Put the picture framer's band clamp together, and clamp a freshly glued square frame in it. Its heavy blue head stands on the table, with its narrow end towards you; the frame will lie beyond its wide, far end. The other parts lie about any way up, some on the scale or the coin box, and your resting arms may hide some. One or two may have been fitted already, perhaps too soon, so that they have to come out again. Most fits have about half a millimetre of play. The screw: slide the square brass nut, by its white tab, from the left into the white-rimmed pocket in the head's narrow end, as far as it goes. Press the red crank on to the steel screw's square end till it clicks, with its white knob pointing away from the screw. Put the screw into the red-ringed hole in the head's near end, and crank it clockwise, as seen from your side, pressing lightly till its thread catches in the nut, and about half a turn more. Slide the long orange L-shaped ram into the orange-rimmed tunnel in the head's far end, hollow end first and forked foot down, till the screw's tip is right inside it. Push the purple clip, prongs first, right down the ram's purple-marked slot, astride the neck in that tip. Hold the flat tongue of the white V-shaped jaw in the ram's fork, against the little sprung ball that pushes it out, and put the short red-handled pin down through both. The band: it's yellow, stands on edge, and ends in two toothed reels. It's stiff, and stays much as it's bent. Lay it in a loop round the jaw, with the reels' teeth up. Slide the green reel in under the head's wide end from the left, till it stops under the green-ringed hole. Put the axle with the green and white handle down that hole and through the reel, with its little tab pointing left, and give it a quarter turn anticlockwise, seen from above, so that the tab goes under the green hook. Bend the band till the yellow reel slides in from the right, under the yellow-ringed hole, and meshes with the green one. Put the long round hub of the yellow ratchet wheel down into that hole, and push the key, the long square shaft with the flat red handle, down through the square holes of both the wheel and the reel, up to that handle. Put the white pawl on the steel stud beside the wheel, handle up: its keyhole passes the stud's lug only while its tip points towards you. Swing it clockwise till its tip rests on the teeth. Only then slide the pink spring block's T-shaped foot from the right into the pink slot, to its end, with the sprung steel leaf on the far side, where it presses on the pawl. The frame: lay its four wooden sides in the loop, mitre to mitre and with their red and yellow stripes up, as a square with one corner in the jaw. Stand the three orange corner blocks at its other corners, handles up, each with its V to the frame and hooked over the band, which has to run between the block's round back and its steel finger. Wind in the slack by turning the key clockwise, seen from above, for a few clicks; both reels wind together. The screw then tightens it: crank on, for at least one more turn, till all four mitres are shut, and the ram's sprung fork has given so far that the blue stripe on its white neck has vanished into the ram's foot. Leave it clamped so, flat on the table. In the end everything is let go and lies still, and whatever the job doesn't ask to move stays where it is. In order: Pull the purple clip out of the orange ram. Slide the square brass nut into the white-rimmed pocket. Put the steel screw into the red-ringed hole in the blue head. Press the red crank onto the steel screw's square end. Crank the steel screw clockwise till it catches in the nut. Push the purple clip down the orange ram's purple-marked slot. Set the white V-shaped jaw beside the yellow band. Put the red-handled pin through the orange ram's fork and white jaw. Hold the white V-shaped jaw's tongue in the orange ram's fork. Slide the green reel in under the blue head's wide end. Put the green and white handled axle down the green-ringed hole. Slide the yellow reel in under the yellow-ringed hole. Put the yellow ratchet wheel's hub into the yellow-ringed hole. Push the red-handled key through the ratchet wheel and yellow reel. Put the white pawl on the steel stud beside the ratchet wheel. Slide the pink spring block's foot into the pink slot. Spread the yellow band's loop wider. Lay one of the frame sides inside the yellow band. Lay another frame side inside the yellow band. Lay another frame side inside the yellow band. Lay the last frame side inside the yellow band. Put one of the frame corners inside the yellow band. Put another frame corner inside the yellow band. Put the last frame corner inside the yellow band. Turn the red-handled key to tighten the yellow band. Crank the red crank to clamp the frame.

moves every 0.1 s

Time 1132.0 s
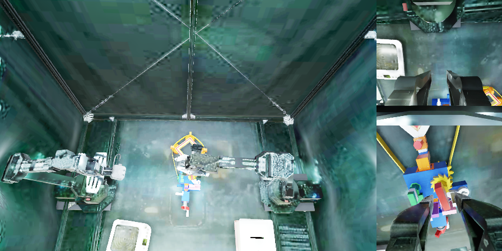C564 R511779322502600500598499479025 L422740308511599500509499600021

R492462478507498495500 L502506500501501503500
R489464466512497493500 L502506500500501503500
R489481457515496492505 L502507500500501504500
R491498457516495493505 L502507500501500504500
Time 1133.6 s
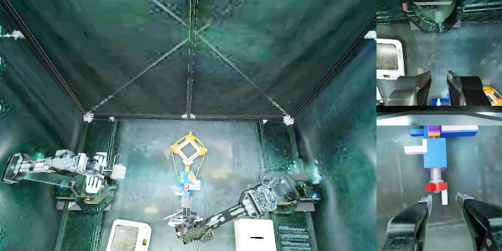C564 R505788281506586551600498492030 L422740308511599501508498600021

R503515495504500500500 L502506500500501503500
R504514497504500500500 L502507499500501504500
R505515496504500499500 L502507499500501504500
R505513496503500499500 L502506500501501503500
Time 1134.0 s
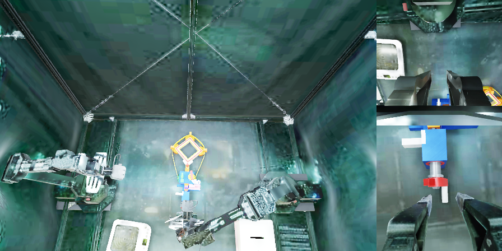C564 R505792279504584554600499493030 L422740308511599500509499600021

R504512496503500500500 L502506500501501503500
R504512498503500500500 L502507500500501504500
R504512498503500499500 L502507500500501504500
R505511498503500499500 L502507500501500504500
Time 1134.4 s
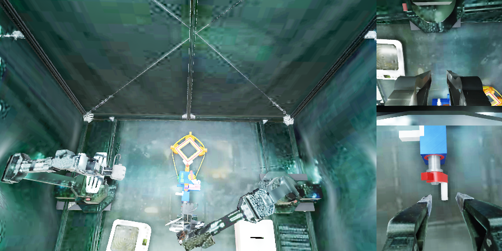C564 R505795277503583555600500494030 L422740308511599500509499600021

R504508499 L502506500501500503500
R504506500 L502506500501501503500
R503505502 L502507499500501504500
R503505502 L502507499500501504500
R503505502 L502507500500501504500
R503504502 L502506500501501503500
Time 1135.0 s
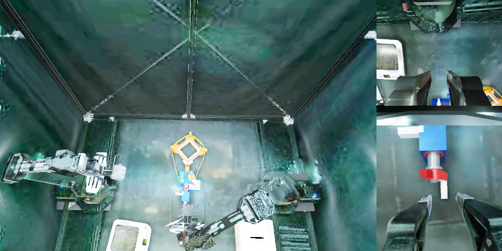C564 R505795277503583556600500494030 L422740308511599500509499600021

R503504502 L502506500501500503500
R503504502 L502507499500501504500
R503504502 L502507499500501504500
R503504502 L502506500500501503500
R503504502 L502506500501501503500
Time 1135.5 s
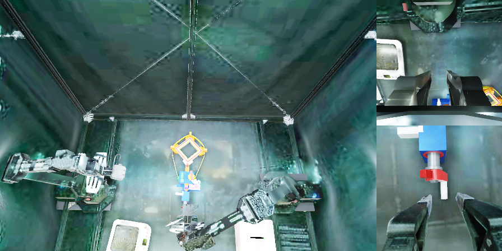C564 R505796277503583556600500494030 L422740308511599500509499600021

R504504501 L502507500501501504500
R503502501 L502507500500501504500
L502506500500500503500
L502506500501500503500
L502507500501500504500
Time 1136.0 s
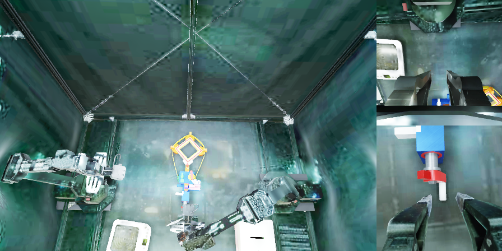C564 R506796277504582557600500494030 L422740308511599500509499600021

R501507502 L502507500500501504500
R501513504 L502506499500501503500
R500510503 L502506499500501503500
R499510504 L502507500501500504500
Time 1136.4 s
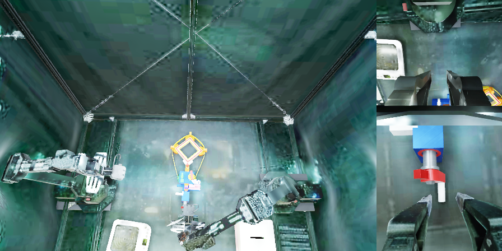C564 R506799277504582557600499494030 L422740308511599500509499600021

R499510505 L502507500501500504500
R499511506 L502506500500501503500
R499507506 L502506499500501503500
R499507507 L502507499500501504500
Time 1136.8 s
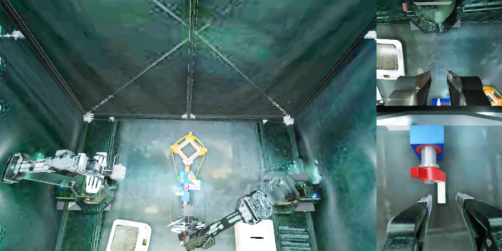C564 R507802278504582557600499495030 L422740308511599501509498600021

R498507507 L502507500501501504500
R499508507 L502507500501501504500
R499509508 L502506500500501503500
R499507508 L502506499500501503500
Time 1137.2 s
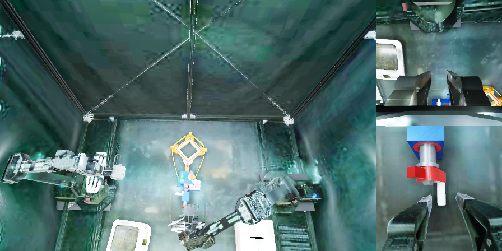C564 R507805278504582557600499495030 L422740308511599501509498600021

R498504507 L502507499500501504500
R498501506 L502507500501500504500
R498500506 L502506500501500503500
R498501505 L502506500500501503500
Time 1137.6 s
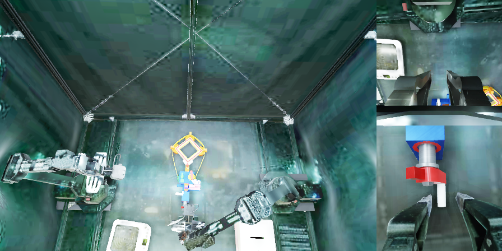C564 R507805279504582557600499495030 L422740308511599501509498600021

R498501505 L502507499500501504500
R498500505 L502507499500501504500
R498500505 L502506500501500503500
R498500505 L502506500501500503500
R498500505 L502507500500501504500
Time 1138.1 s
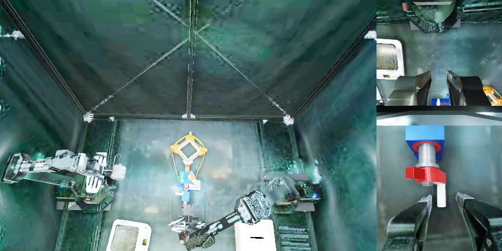C564 R507806279504582557600499495030 L422740308511599501508498600021

R498500505 L502507499500501504500
R498500504 L502506499500501503500
R499500502 L502506500501501503500
L502507500501501504500
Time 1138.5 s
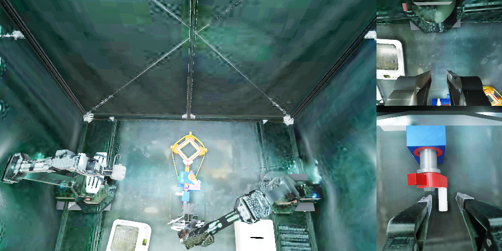C564 R506806280504582557600499494030 L422740308511599501509498600021

L502507500500501504500
R500500500500500500470 L502506499500501503500
R500500500500500500470 L502506499500501503500
R500500500500500500484 L502507500501500504500
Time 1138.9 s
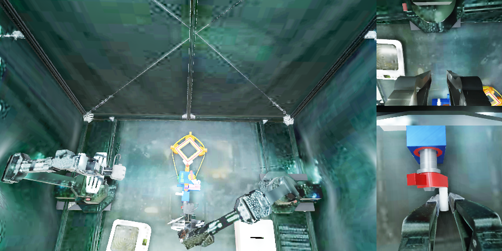C564 R506806280504582557600499494009 L422740308511599500509499600021

R500500500500500500492 L502507500501500504500
R500500500500500500492 L502506500500500503500
R500500500500500500492 L502506499500501503500
L502507500500501504500
L502507500501501504500
L502507500501501504500
L502506499500501503500
L502506500500501503500
L502507500500501504500
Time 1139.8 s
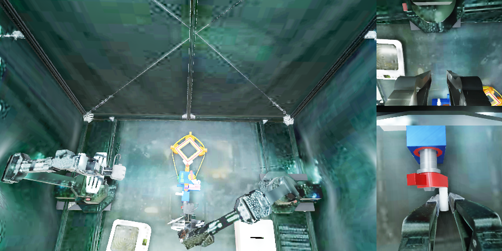C564 R506806280504582557600499494009 L422740308511599500509499600021

L502507500501500504500
L502506500501500503500
L502506500501500503500
L502507500500501504500
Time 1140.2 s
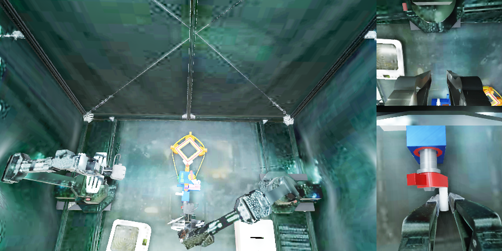C564 R506806280504582557600499494009 L422740308511599501508498600021

L502507499500501504500
L502506499500501503500
L502506500501501503500
L502507500501501504500
R494502500 L502507500500501504500
R489504501 L502506499500501503500
R485502501 L502506499500501503500
R483501502 L502507500501500504500
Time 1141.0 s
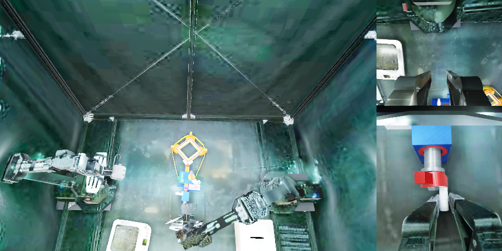C564 R504806280505582558600499492009 L422740308511599500509499600021

R480499502 L502507500501500504500
R480496502 L502506500500501503500
R481492503 L502506499500501503500
R483489503 L502507499500501504500
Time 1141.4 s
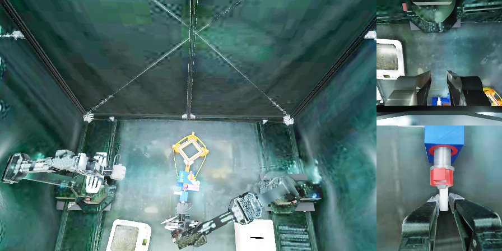C564 R499806280506582557600498493009 L422740308511599501509499600021

R484484503 L502507500501501504500
R486480503 L502507500501500504500
R487475503500499503492 L502506500500501503500
R489471503500499503492 L502506499500501503500
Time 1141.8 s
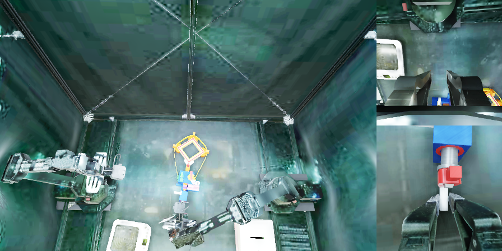C564 R498805280507582557600496493009 L422740308511599501509498600021

R492468503500499504492 L502507499500501504500
R494465503500499504492 L502507500501500504500
R494467503500499505492 L502506500501500503500
R494468503500500505492 L502506500500501503500
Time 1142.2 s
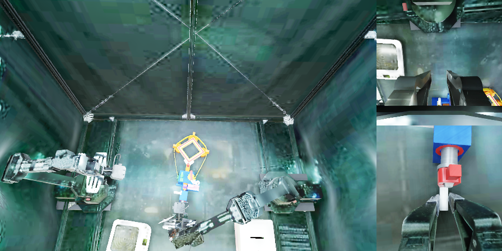C564 R498804280508582557600494494009 L422740308511599501508498600021

R492467504500500506492 L502507499500501504500
R492468504500500506492 L502507499500501504500
R492467504500500506492 L502506500501501503500
R492467504500500506492 L502506500501501503500
R492467504500500506492 L502507500500501504500
R492467504500500506492 L502507499500501504500
R492467504500500506492 L502506499500501503500
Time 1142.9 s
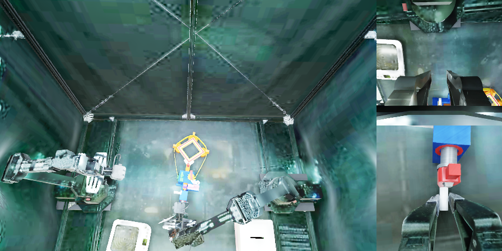C564 R498804280508582557600494494009 L422740308511599500509499600021

R492470504500500505492 L502506500501500503500
R492470503500500506492 L502507500501500504500
R492471503500500506492 L502507500500500504500
R491471503499500506492 L502507499500501504500
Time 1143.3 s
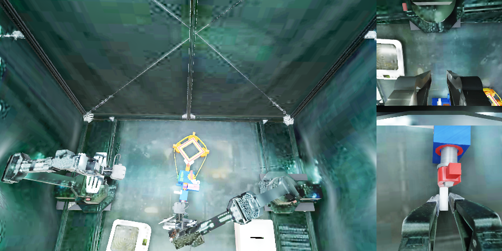C564 R499803280509581558600494494009 L422740308511599501509498600021

R492472503499500506492 L502506500500501503500
R492472503499500506492 L502506500501501503500
R491471502499500506492 L502507500501501504500
R491471502499500506492 L502507500500501504500
R491472503499501506492 L502506500500500503500
R491472503499501506492 L502506500501500503500
R491473503499501506492 L502507500501500504500
R491473503499500507492 L502507500500501504500
R491473503499500507492 L502506499500501503500
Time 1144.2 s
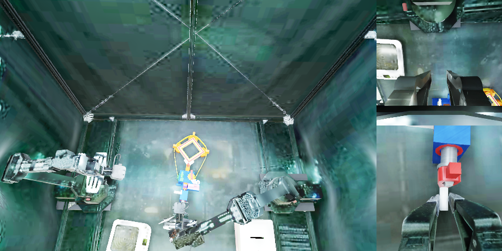C564 R499803281509581558600493494009 L422740308511599501509498600021

R500500500500500500492 L502506499500501503500
L502507500501500504500
L502507500501501504500
L502506500500501503500
L502506499500501503500
L502507499500501504500
L502507500501500504500
L502506500501500503500
L502506500500501503500
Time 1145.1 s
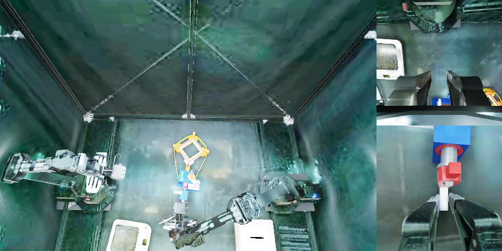C564 R499803280509581558600494494009 L422740308511599501508498600021

L502507499500501504500
L502507499500501504500
L502506500501501503500
L502506500501501503500
L502507500500501504500
L502507499500501504500
L502507499500501504500
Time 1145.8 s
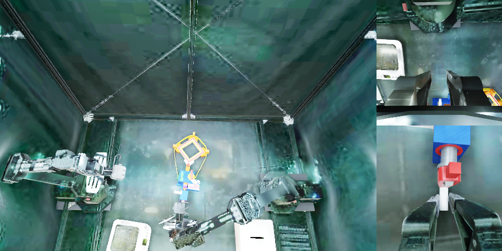C564 R499803280509581558600493494009 L422740308511599500509499600021

L502506500501500503500
L502506500501500503500
L502507500500501504500
L502507499500501504500
L502506499500501503500
